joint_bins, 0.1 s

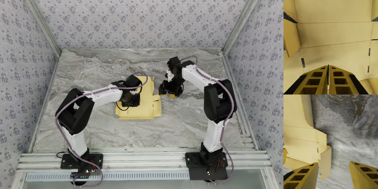R joints 20 110 83 -58 -18 20, 333 -128 72, -3 31 -95, 1 -95 -31, 49. L joints -41 104 66 -32 4 -36, 301 48 37, 22 -25 -94, -8 -97 24, 0. Camera -186 15 942, 52 -1 -86, -1 -100 0

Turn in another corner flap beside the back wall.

128 130 130 129 126 129 138 127 128 127 129 126 127 0
